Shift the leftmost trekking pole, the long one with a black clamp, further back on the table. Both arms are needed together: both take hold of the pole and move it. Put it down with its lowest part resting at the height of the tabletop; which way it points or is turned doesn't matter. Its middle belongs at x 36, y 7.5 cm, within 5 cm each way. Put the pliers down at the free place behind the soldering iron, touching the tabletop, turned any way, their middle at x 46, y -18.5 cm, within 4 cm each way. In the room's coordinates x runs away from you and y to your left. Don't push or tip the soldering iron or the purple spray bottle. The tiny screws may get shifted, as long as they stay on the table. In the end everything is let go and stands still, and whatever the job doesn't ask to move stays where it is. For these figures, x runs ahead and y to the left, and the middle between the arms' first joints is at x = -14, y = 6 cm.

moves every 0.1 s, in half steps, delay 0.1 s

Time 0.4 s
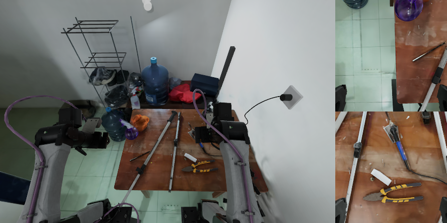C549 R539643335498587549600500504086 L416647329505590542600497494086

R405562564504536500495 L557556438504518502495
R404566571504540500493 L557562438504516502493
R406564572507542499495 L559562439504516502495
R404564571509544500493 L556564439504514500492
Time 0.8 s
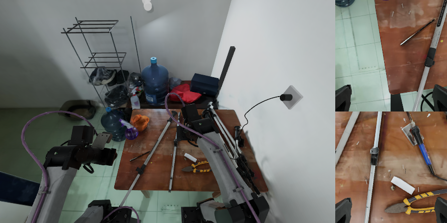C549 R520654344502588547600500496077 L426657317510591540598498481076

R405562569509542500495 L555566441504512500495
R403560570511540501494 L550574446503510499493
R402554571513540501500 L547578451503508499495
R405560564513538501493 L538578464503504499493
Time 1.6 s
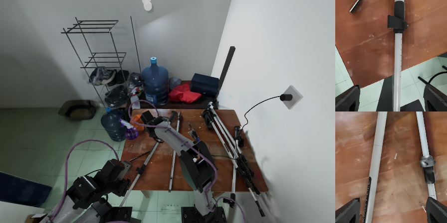C549 R486681361515588544595498470060 L443684297518592534591498458060

R461556525509524500500 L517546507509498496500
R474544518508520498500 L515534510507500495500
R481536514508516498500 L512528511507498495500
R492520511506512497500 L509512512507498495500
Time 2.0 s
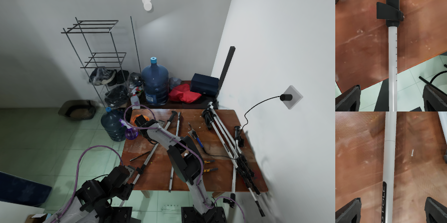C549 R479691364518588544592500461060 L445693296518592534590499456059

R498508508505508496500 L506504510506498497500
R503500506506506494500 L504498509506498497500
R504500505504504493500 L502498508
R505502503504504493500 L502498505
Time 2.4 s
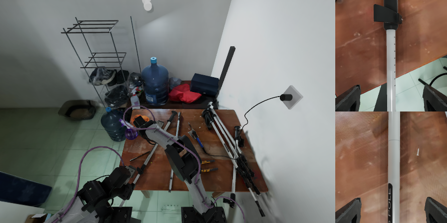C549 R478693364519588544591502459060 L446694297520591536590498456059

R505504503502502492500 L500500504
R504504502501502494500 L498500504
R504504500501502494500 L498500504
R504504500501502494500 L498500504
R504504500501502494500
R504504500501502494500 L498500504
R504504500501502494500
R504504500501502494500
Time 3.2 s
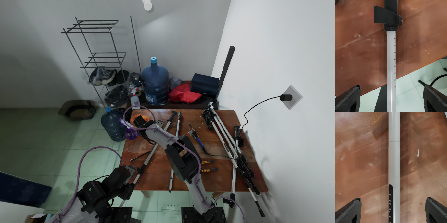C549 R478693365519587545591502458060 L446694297520591536590498456059

R504504500501502494500
hold
hold
hold
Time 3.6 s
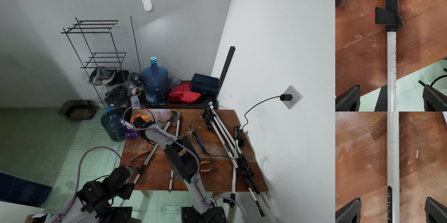C549 R478693365521587545591500458060 L445694297520591537590498456059

hold
hold
hold
hold
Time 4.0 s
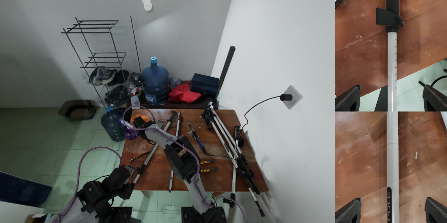C549 R479693365522586546590500457060 L445694297520591537590498457059

hold
hold
hold
R499518502 L502520501
R499538502 L504540502
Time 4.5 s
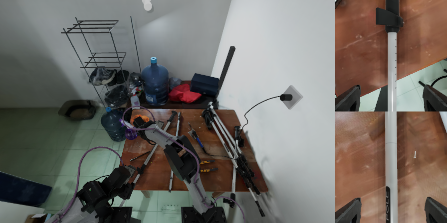C549 R479693365522586545590499457060 L445694297520591537590498457059

R499554502 L504552502
R502564501 L506548506
R503562499 L509540509
R501556503 L509536509
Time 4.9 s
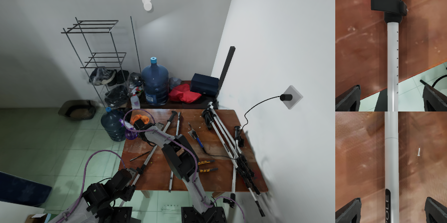C549 R479700365523587545590498457060 L445703296519591536590499457059

R499546502 L509530509
R501540503 L507526508
R502534501 L508522507
R503532499 L506518506
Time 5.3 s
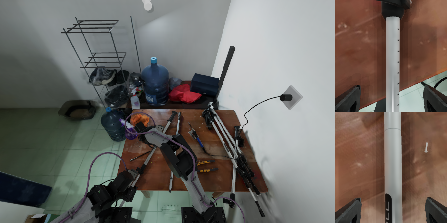C549 R479706365522586545590499457060 L445709297519591537590498457059

R503528499 L506512506
R504524497 L504508505
R505520496 L503506504
R506516494 L501504503
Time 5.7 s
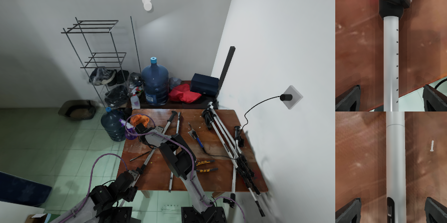C549 R478708366522586546590500457060 L446711297520591537590498457059

R507514495
R507514495
R507514495
R507514495
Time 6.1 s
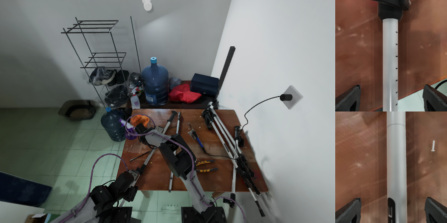C549 R478709366522586546590500457060 L446711298520590538590498456059

R508514493
R508514493
R507510495
R504506497
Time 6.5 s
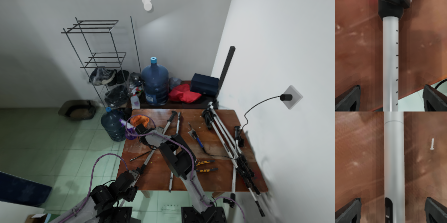C549 R478709365522586545590499457060 L446711297520591537590498457059

R504506497
R504506497
R504506497
R504506497
R504506497
R504506497
R503504499
hold
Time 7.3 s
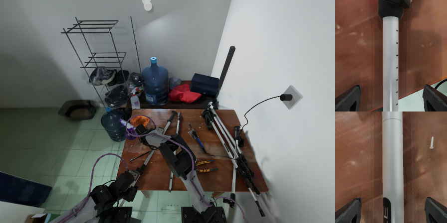C549 R479710365522586545590499457060 L446711297520591537590498457059

hold
R502500501500498500460 L500500500500500500460
R502500501500498500460 L500500500500500500460
R500500500500498500461 L500500500500500500460
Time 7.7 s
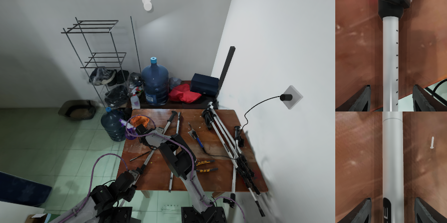C549 R479710365522586545590499457030 L446711297520591537590498457030

R500498500500498500480 L500500500500500500480
R500498500500498500483 L501500498500500500487
R500498500500498500483 L501500498500500500487
R500498500500498500483 L500500500500498500487
R501478503 L500484500
R501458503 L501470503
R504434518 L508452514
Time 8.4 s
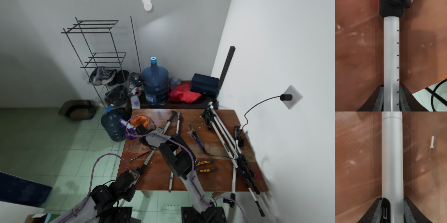C549 R479710365522586545590499457018 L446711297520591537590498457014

R505410532500494500490 L517436527500494500490
R512414561502490501490 L533442552503492499490
R521428587504488502490 L550442575505490496490
R528448582504490502490 L553448574509492491490
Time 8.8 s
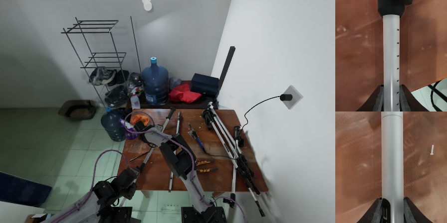C549 R477704368521587545592499460018 L447708299514593533591501459014

R533470589502490501490 L559452580511492488490
R500500500500500500490 L500500500500500500490
R500500500 L500500500500500500490
R501496494 L497500494
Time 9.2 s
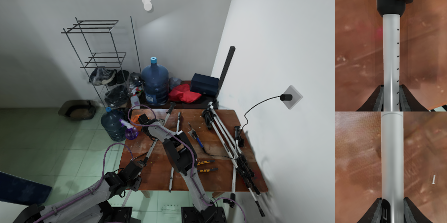C549 R480703374519588543593499462018 L451708305513594532592501461014

R505480512 L500492509
R502476513505500498490 L500492512505498498490
R502476513505500498490 L500492512505498498490
R505480528507498499490 L512494525505496498490
R510482544507496499490 L520496538505494498490
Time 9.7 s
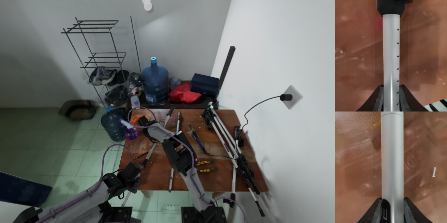C549 R480704373519588542592498462018 L450708304513594531592500461014

R514482569507492499490 L535494560507492499490
R516480587506490501490 L544490579508488498490
R517474598506488501490 L548484588508488498490
R516468600507488499490 L545482589507488499490
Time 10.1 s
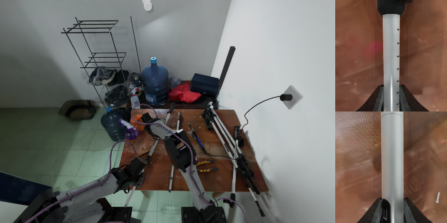C549 R483706381518589542594498465018 L455710311512594531593500464014

R510466578506490501490 L533482568507490499490
R513470576506490501490 L535480569506490501490
R516474579506490501490 L537478570506490501490
R513478571505492503490 L533478564506492501490
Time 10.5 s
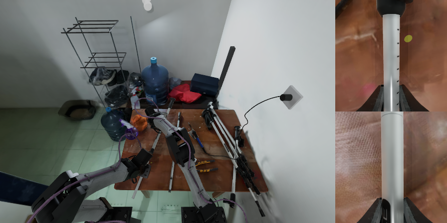C549 R485705393516588544595498470018 L462709321511594532595500469014

R514480567506492501490 L531478560506492501490
R510480560506492501490 L526478553506492501490
R509482562505494503490 L527478556506492501490
R511484551505496503490 L521480546506496501490
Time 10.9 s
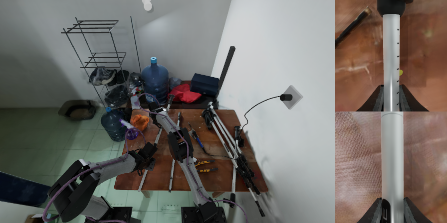C549 R487704401514589544597498475018 L467708329509594532597500474014

R510492540506498501490 L516488538506496501490
R510498531506498501490 L510494531506498501490
R510502531508498502490 L511496529506498501490
R510500533508498502490 L511496529508498502490
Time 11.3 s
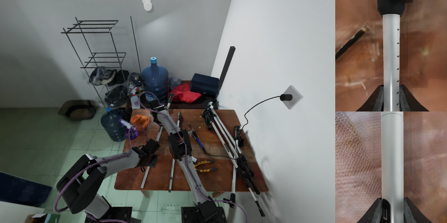C549 R487706405513589544597498476018 L469709332508595532597500475014

R507494533509498500490 L513494530509498500490
R506494531511498501490 L510496528509496500490
R506496526511498501490 L506498526509498500490
R507496524511500501490 L505498523511498501490
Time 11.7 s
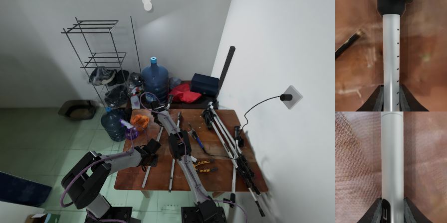C549 R487709406512590543597498477018 L469711333508595531597500476014

R509484525511500501490 L506494526512498500490
R509482525511500501490 L506494526512498500490
R509482525511500501490 L504494525512498500490
R507482524511500501490 L505494523512498500490
R507482524511500501490 L507494524512498500490
R509482525511500501490 L504494525512498500490
R507482524511500501490 L504494525512498500490
R507482524511500501490 L504494525512498500490
R507482524511500501490 L505494523512498500490
R507482524511500501490 L505494523512498500490
R507482524511500501490 L505494523512498500490
R508482523511500501490 L505494523512498500490
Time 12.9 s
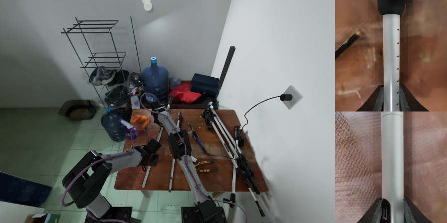C549 R487710407512589543597498477018 L469712334507595531597500476014

R508484523509500500490 L504494523509498500490
R508484518509500500490 L503494520509498500490
R505486516507500499490 L502494517509498500490
R506486515507500499490 L503494515506500501490
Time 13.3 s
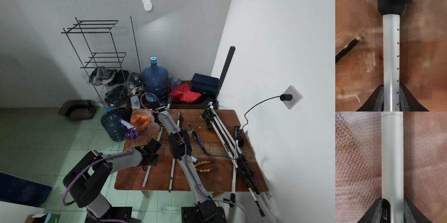C549 R488710408511589544597499478018 L470712335508594532597500476014

R506486515507500499490 L501494514506500501490
R507486513507500499490 L501494514506500501490
R505480512505500498540 L503490511506500501540
R502472513505502498540 L501484510506500501540
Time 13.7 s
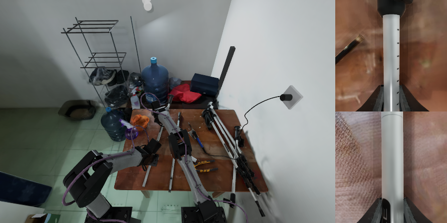C549 R488710408511589545597499478023 L470712335508594533597500477019

R501472510504502500535 L501486507504500500538
R500486500500500500506 L499490497499500502510
R499484472494500499500 L499470493497500501505
R495464459491500500500 L499450490
